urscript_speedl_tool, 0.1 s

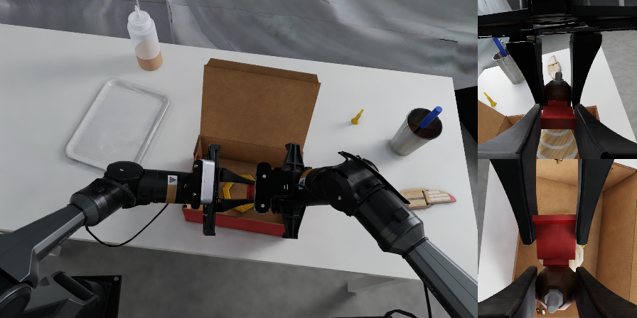R 92 649 226, -36 90 24, 5 -24 97, 29. L 48 639 224, 97 25 4, -4 32 -95, 27. Camera 851, 4 91 41, 100 -5 0

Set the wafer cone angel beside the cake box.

speedl(in_tool([-0.002, -0.001, 0.003, 0.00, 0.00, 0.00]), a=5) # right
rq_move(255) # right
speedl(in_tool([-0.006, 0.003, 0.001, 0.00, 0.00, 0.00]), a=5) # left
rq_move(214) # left
